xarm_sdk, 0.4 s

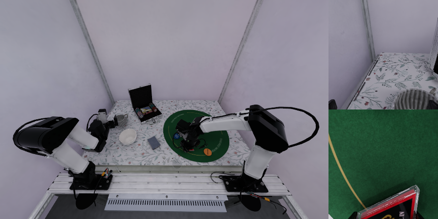R 189 -141 23, 7 3 -100, 53 -85 1, 58. L 362 423 140, 97 24 -3, 24 -97 -9, 95. Camera -162 2 651, 77 2 -64, 1 -100 -1
right.set_servo_cartesian([188.7, -141.1, 23.2, 179.5, -4.4, 32.1])
right.set_gripper_position(522)
left.set_servo_cartesian([362.1, 422.8, 140.2, -109.9, -84.4, -56.2])
left.set_gripper_position(850)

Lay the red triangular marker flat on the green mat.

right.set_servo_cartesian([185.9, -142.1, 16.9, 179.7, -4.0, 32.3])
right.set_gripper_position(411)
left.set_servo_cartesian([362.2, 422.9, 140.4, -109.5, -84.4, -56.5])
